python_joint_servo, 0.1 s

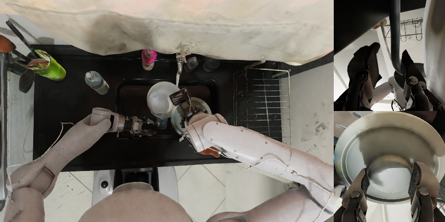R joints 39 -36 -33 -128 9 44 68, 350 -210 334, 24 -6 -97, 44 -88 17, 60. L joints 55 -67 -28 -72 -84 43 -32, 305 -80 161, -13 -96 -25, 96 -18 19, 28. Camera 306 -8 1079, 8 -14 -99, -1 -99 14
right.servo_j([0.688, -0.625, -0.577, -2.236, 0.159, 0.765, 1.180])
right.gripper.move(0.060)
left.servo_j([0.965, -1.178, -0.488, -1.257, -1.459, 0.745, -0.551])
left.gripper.move(0.028)

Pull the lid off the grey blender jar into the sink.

right.servo_j([0.720, -0.483, -0.662, -2.278, 0.072, 0.692, 1.175])
right.gripper.move(0.019)
left.servo_j([0.915, -1.129, -0.463, -1.328, -1.516, 0.782, -0.536])
left.gripper.move(0.029)
